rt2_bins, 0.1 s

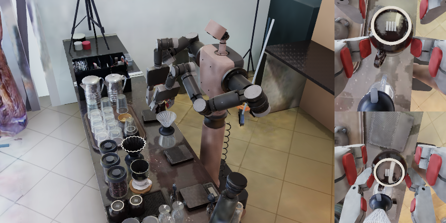R 353 -161 174, 0 -9 -100, -100 -8 0, 106. L 350 -106 151, 4 -48 -88, -100 -8 0, 68. Camera 883 1471 1266, -29 -77 -56, -94 35 0

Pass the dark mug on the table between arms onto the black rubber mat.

0 121 121 145 128 128 128 0 128 128 128 128 128 128 216
